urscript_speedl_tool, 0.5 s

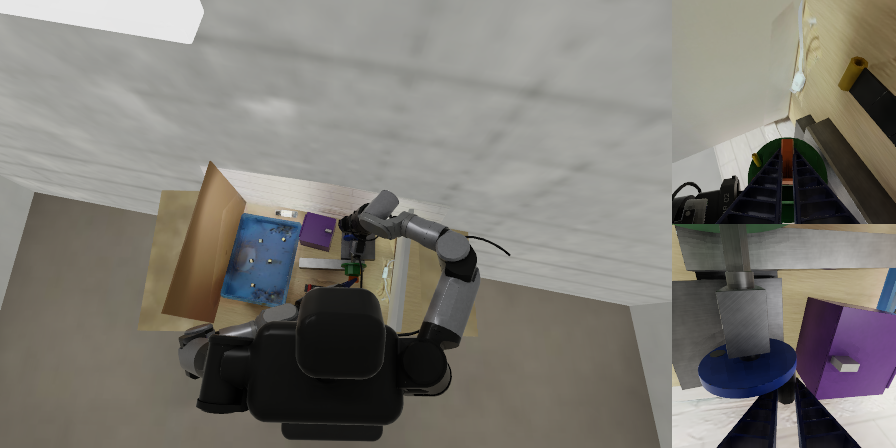R 52 1258 366, -27 96 1, -96 -27 4, 17. L 75 1273 186, 79 38 48, -44 90 1, 11. Camera 1362, 1 95 30, 100 -1 0

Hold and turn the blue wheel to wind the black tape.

speedl(in_tool([0.000, 0.000, 0.000, 0.00, 0.00, 0.00]), a=5) # right
rq_move(255) # right
speedl(in_tool([-0.019, 0.002, 0.009, 0.00, 0.00, 0.00]), a=5) # left
rq_move(255) # left
